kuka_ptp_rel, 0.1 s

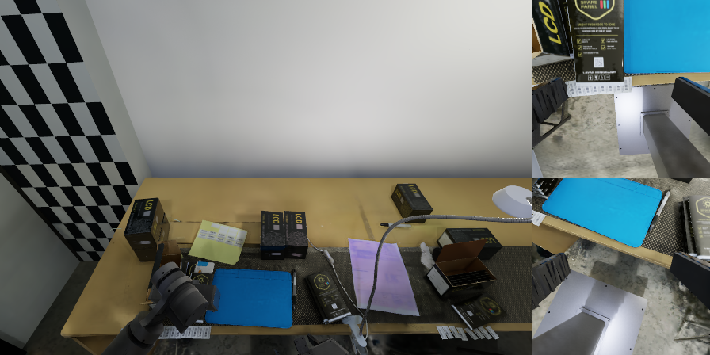R joints 74 -105 -112 -103 -34 60 15, 275 -86 144, 58 22 -79, 37 -93 0, 96. L joints 79 106 -58 -95 20 111 -40, 379 202 146, 18 -1 -98, -7 -100 0, 96. Torso joints 204. Base. Camera 59 0 953, 75 -1 -66, 0 -100 1

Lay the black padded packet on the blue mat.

R: GRIP(95.9)
SET_base({forward 5.1, left -0.5, turn_left 0.00})
